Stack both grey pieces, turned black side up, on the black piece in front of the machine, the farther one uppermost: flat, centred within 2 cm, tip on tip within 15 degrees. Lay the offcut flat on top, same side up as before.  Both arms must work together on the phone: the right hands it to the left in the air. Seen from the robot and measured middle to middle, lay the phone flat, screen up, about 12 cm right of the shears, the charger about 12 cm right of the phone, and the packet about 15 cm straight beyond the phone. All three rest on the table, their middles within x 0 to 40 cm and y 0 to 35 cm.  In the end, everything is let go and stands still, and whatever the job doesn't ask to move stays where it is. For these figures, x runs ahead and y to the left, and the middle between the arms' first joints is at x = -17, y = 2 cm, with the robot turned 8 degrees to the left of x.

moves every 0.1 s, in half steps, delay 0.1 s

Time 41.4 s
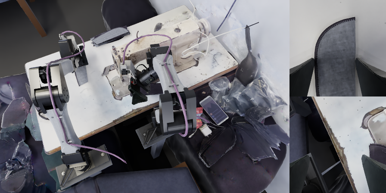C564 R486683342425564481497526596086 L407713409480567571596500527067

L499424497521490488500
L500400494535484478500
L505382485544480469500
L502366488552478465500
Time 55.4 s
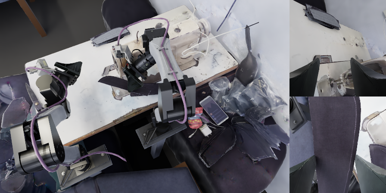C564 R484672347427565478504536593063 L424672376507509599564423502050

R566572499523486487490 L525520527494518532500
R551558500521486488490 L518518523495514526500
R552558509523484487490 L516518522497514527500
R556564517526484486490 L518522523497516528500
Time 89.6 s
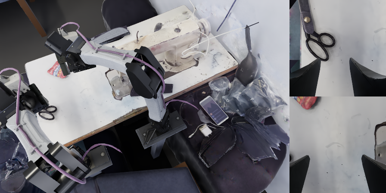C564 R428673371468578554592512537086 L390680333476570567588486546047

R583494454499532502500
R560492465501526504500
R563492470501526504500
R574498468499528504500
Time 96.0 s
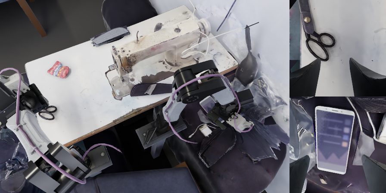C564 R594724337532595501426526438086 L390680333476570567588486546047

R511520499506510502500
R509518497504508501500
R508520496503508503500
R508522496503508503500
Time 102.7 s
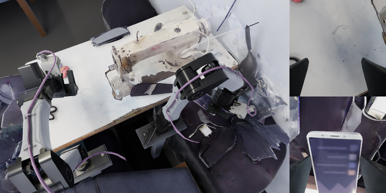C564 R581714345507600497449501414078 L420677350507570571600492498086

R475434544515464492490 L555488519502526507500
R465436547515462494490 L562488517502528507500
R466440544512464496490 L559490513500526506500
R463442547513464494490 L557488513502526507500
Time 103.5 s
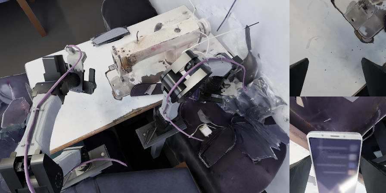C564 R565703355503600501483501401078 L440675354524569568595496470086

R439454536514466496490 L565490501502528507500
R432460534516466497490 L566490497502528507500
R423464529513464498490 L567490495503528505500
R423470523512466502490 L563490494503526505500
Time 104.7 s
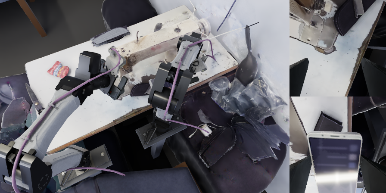C564 R532693364500600504541503409078 L473671349549568554572502431086

R420476492505474510490 L561492474504526506500
R434474488508484509490 L549492479503522505500
R446472486508494507490 L537492483503516503500
R453472482508498507490 L530494485503514503500
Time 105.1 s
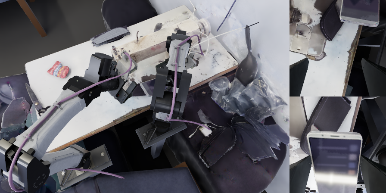C564 R521690362498600502554502416078 L482671345555569548563504422086

R461476485508502507490 L526494486503512503500
R466480489508502507490 L523494489503510503500
R470482490508502507490 L520494492503510503500
R472484489506502506490 L517494493503508503500
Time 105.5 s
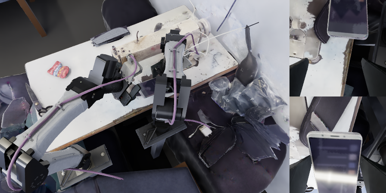C564 R517688360498600503555503417078 L486670343557568546559505419086

R474486489506502508490 L515494492501508503500
R474486489506502508490 L515494492501508503500
R474486489506502506490 L515496492501508503500
R478486490506502506490 L513496494501506503500
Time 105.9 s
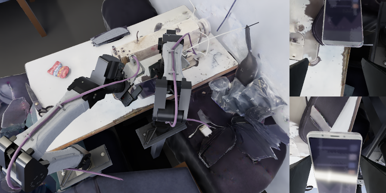C564 R515687358498600502556503417078 L488670342558568544556506418086

R484488492506504506490 L508498494
R487490496506504508490 L505496497
R489492496506502508490 L505496497
R489492496506502508490 L505496497
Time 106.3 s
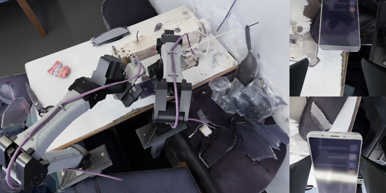C564 R514687358498600503555503417078 L488670341558568544556506417086

R489492494506502506490 L505496497
R491494495504502506490
R493498496
R495502496
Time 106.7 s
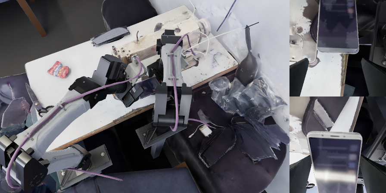C564 R513685358496600506555507417078 L489670341558569544555506417086

R497502497
hold
hold
hold
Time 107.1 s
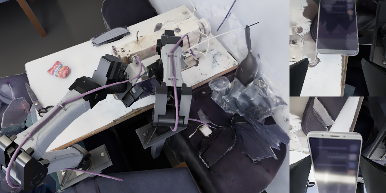C564 R512686358495600505554507416078 L489670341558569544555507417086

hold
L511508506501500498500
L522516510504500495500
L527524515
L520534509
L511548504491496503500
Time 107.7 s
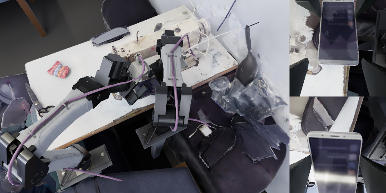C564 R512686357495600505554507416078 L494669344561565546553510416086

L508546501491496503500
L503536499493496502500
L503532499494496500500
L503534499494496500500
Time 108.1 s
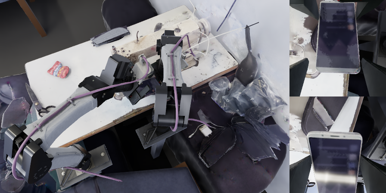C564 R512686357495600505554507416078 L495672346560566545553509416086

L504538499492496499500
L505540497491496501500
L503536497491496501500
L500530494494496500500
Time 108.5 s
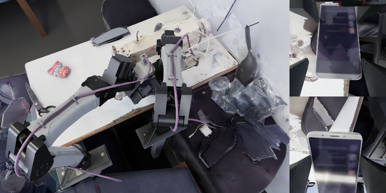C564 R512686357495600505554507416078 L497674347560566545553509416086

L496524494494496500500
L494524492494496500500
L494524492494496500500
L494524492494496500500
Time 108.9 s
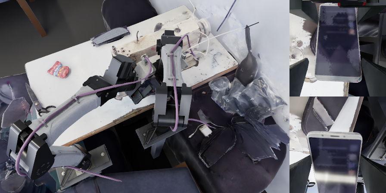C564 R512686357495600505554507416078 L497675347560566545554508416086

L496518494
L497508497
hold
hold
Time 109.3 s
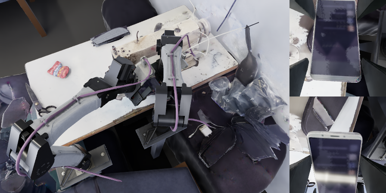C564 R512686357495600505554507416078 L497677346559567544555506417086

hold
hold
L500498500500500500476
L500498500500500500476
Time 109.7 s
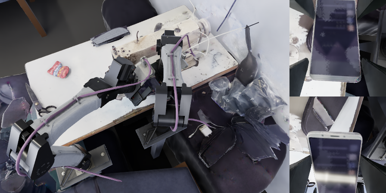C564 R512686358495600505554507416078 L497677346559567544555506417077

L500498500500500500486
L499498502502500501488
L499498502502500501487
L499498502502500501488
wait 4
R500500500500500500514
R500500500500500500510
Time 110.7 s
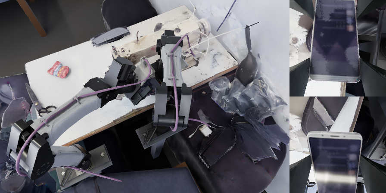C564 R512686358495600505554507416078 L497677346559567544555506417076

R500500500500500500508
hold
L503496499
L503498499
R518480510 L503498499
R534458518
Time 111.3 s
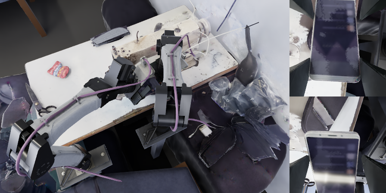C564 R512685357494600504554507416086 L496678346559568545555507417076

R556454529504490499500 L475496485498496499490
R571466539509478497500 L446494471498492499490
R576478532508468496500 L427490461498488499490
R575490521508462496500 L423500466498480499490
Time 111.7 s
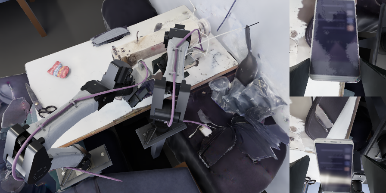C564 R521680361495600506557508418086 L490678342557569545558506419076

R575500515510458495500 L426518469496474499490
R575508510510456495500 L426538469491468501490
R580516508509454497479 L422544476491462501490
R585524499507452498479 L422540482494456500490
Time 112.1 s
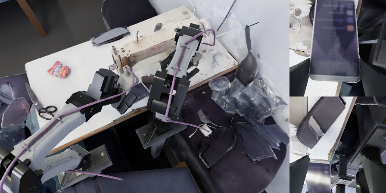C564 R532681361495600508570509429077 L479682336551569551567505426076

R575526496505456497489 L432532490496460501490
R570532486504454499500 L435526499500460500490
R570542475501454503500 L432522507503458499490
R566546467499456504500 L433520511503460499490
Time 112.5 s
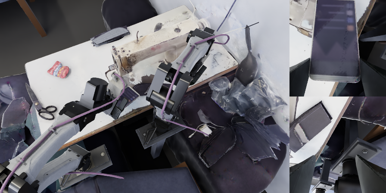C564 R544685359494599510581510443066 L468687334540570559579505439076

R563552462498454506500 L434514516504458499490
R561554457501452504500 L434512520506458500490
R556554458501454504500 L437512519506460500490
R553554455501452504500 L434512522506460500490
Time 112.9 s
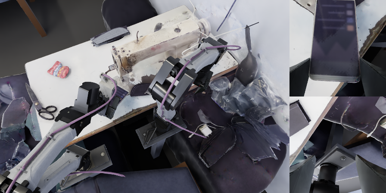C564 R553692352491599507590511459066 L459690337528568568589507456076

R554556453501452504500 L432512526508458501490
R548552457499456504500 L439510524508462501490
R547556455499454502500 L439512526508458501490
R548560451498450499500 L435512531508454501490
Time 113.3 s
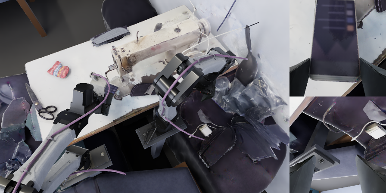C564 R561700346489599506597512477066 L450692341515564575596509472076

R539550454496458501500 L443512525506460502490
R539550452494454498500 L439518524506456502490
R547554448496450494500 L432520528508452503490
R548560438494446494500 L420520530510446501490
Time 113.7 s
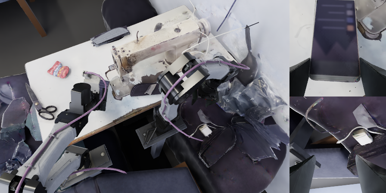C564 R567707341490599506599510497066 L442693347500558581599511492076

R545562435491442495500 L415524526510442501490
R541560434492440493500 L416520518512442502490
R537558434494440494500 L413518513512442502490
R532558435493440496500 L409514507513440500490
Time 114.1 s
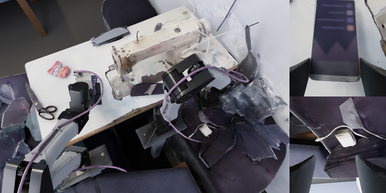C564 R574716332495600503597504522066 L431695352479551583598511517076

R530560436493438496500 L408514503513440500490
R522570442494444498500 L415514497513442500490
R513580448494450500500 L420512492511446499490
R505572460493460502500 L434510490509454499490
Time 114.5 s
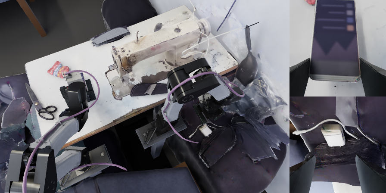C564 R580726325500600503589499546066 L420696354459545579590509542076

R495546471494474506500 L430512489509452497490
R496522480494484504500 L425518490511448498490
R499512485495492503500 L427536486511448498490
R499512485495496503500 L437546481509454497490
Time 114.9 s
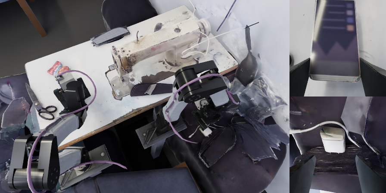C564 R579731323499600502583500555066 L411698355443540572580503560076

R497512484 L447550476505460497490
R497512484 L456538479503468499490
R496508488 L470532483502476501490
R498504493 L477530486502482501490
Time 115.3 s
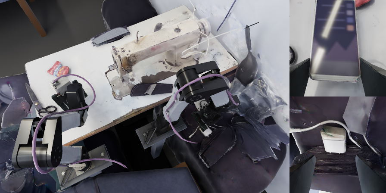C564 R579732322498600500583502556066 L406704353435539565571501570076

R499502496 L482530485500486500490
L484530484497488501490
L485526487497488501490
L485526487497490501490
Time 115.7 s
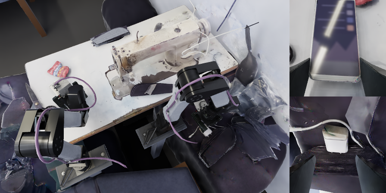C564 R579732321498600500583502556066 L405708353434538565570500571076

L486524485497490501490
L486522485497490501490
L485516487497490501490
L487512487497490501490
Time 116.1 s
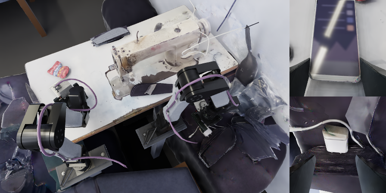C564 R579732321498600500583502556066 L405710353434539564570501571076

L487508487498490499490
L487506489500490500490
L487506489499490502490
L487506489497490501490
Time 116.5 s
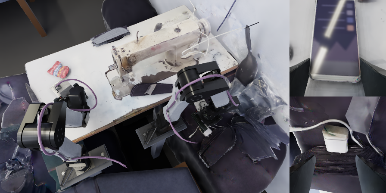C564 R579732321498600500583502556066 L405711353434539564570500572076

L487506489499492502490
L490502492500494500490
L496504494
hold
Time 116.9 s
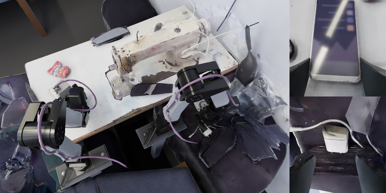C564 R579732321498600500583502556066 L403711352431538562567501574076

hold
hold
hold
R501518498503496499500 L502502501498500499514
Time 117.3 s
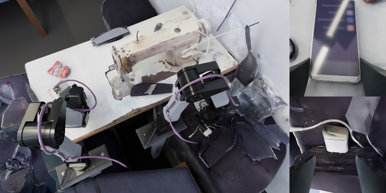C564 R579732321498600500583502556066 L403711351431538561567501575076

R501532498503492499500 L502500501498502499512
R495540496501490503500 L501498503500502500510
R495534496499488502500 L503498503
R498520499499490502500 L503498503
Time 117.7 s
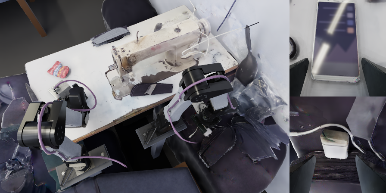C564 R580738320499600500581501558066 L403711351431539561566501575086

R498514499499492502500
R500514500 L501498503
R500516500
R496514501
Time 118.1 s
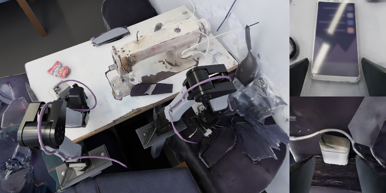C564 R580740320499600500580501560066 L403711351431539561566501575086

R496514501
R497514501
R497514501
R497508501
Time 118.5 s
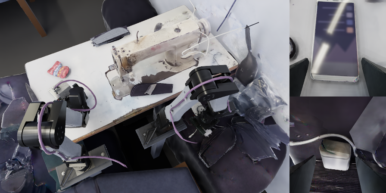C564 R579743320499600500580501560066 L403711351431539561567501575086

hold
hold
hold
hold
R499500502500498500461
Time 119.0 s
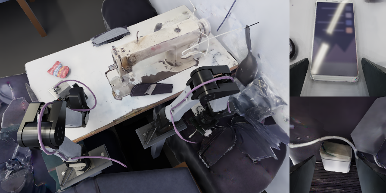C564 R579743320498600500580501560066 L403711351431539561567501574086

R500500500500500500461
R502500501500500500478
R500500500500500500485
R502500501500500500485
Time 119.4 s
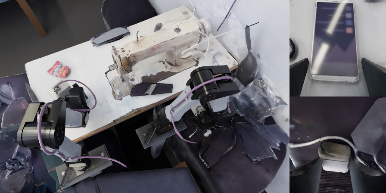C564 R579743320498600500580501560043 L403711351431539561567501574086

R500500500500500500485
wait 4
R504476501 L499488502
R508452501 L498478506
R520410509 L496456511
R546374520504502487490 L495436521
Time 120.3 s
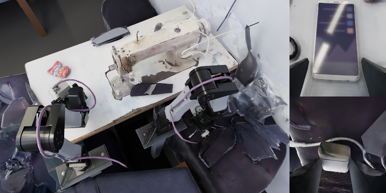C564 R574739319491600498579509560043 L403709350431541560567503574086

R540380537506508481490 L480428516504498499500
R516400547506514481490 L462432506505498497500
R484420554506518487490 L452444492499498496500
R488440542506518489490 L469460498
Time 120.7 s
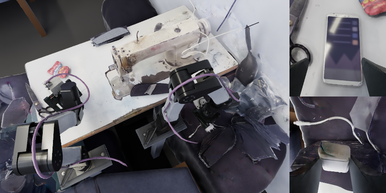C564 R575724324495600499580505559043 L397700348429541557563502577086

R482444542508522488490 L470464496501504496500
R466446545510524491490 L461470485498504493500
R451442551512526489490 L449466475496502492500
R459456539511524493490 L465466490499504496500
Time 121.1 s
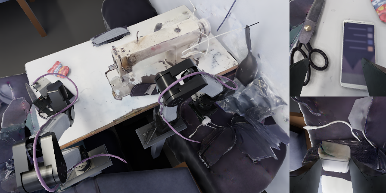C564 R570716330500600501584500554043 L389696342429545554561502579086

R447464533509526497490 L467464493501506496500
R435468535509526497490 L461466483497506495500
R425462540512526496490 L450460473497504495500
R443470531511524498490 L466462489501506496500
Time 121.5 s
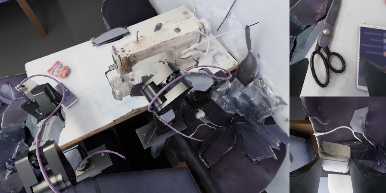C564 R561710336502600503587496548043 L381693336428548550558502581086

R440472528513526500490 L468462489501508496500
R429472529513526500490 L462464481497506495500
R419466534517528499490 L451458471497504495500
R436474527515526501490 L465460486501506498500
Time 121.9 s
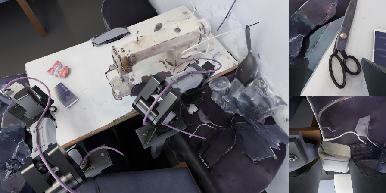C564 R552705341505600508590492543043 L374689329429552547556501583086

R434474522514528503490 L484472503503510499500
R425472521515528505490 L499482515503512499500
R418466525520528503490 L501486515503508499500
R439472519516526503490 L500484513
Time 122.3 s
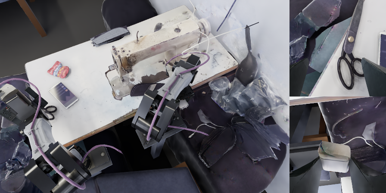C564 R541702344505599514593491537043 L372687329430552549558500581086

R438470515515528505490 L498484512
R430464514517528506490 L499484510
R422454520523528506490 L497488509
R445456519522530503490 L499496504
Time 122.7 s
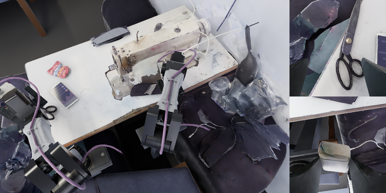C564 R528699345502599517594493532043 L372685330431551551559500581086

R446452518523532506490
R438448515523530508490
R427440517526528511490
R446448518522528510490
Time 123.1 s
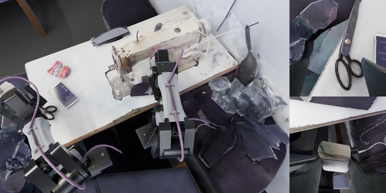C564 R518694346501597524596493526043 L372685330431551551560499580086

R445446513521530511490
R439442511521528513490
R428434514524528517490
R447444514520526515490
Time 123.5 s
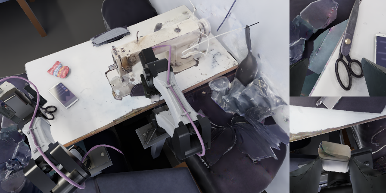C564 R508688346497595530598496521043 L372685330431551551560499580086

R445446513516528514490
R439444513515524511490
R427436517517524512490
R446446516515524511490
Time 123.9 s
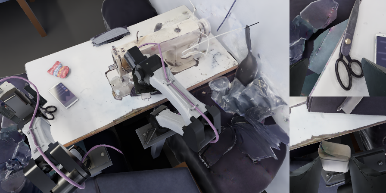C564 R498682347495594534599499516043 L372685330431552551559499580086

R446448518513524511490
R437444519514520509490
R422442520514518509490
R442452516514518509490
